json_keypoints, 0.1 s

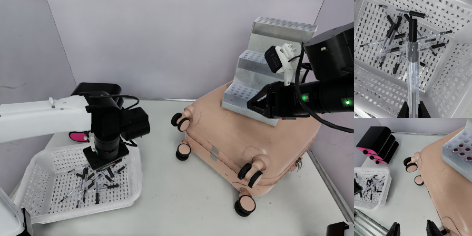R 207 -168 402, 61 50 -61, 39 -87 -31, 27. L 196 218 173, 20 26 -94, 64 -76 -7, 8. Camera -176 8 685, 76 1 -65, 3 -100 2
{"right": {"points": [133.1, -227.6, 475.5, 197.4, -147.4, 409.1, 216.0, -188.4, 394.6]}, "left": {"points": [171.6, 186.6, 286.6, 204.7, 207.1, 172.2, 186.8, 228.4, 174.2]}}

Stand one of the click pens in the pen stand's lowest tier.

{"right": {"points": [147.8, -176.3, 490.6, 199.1, -81.1, 433.6, 216.8, -116.7, 409.3]}, "left": {"points": [166.3, 176.1, 335.0, 193.0, 195.5, 219.2, 181.4, 211.7, 221.0]}}
